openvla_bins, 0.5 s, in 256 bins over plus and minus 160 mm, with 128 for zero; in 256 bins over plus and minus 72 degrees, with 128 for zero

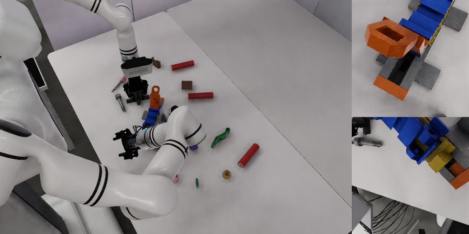R -174 91 951, -63 20 75, 33 94 2, 46. L -142 -73 1154, 7 72 69, -97 22 -14, 27. Camera 935, 0 -57 -82

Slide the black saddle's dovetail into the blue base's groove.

128 128 128 128 128 128 181 129 135 135 128 129 128 76
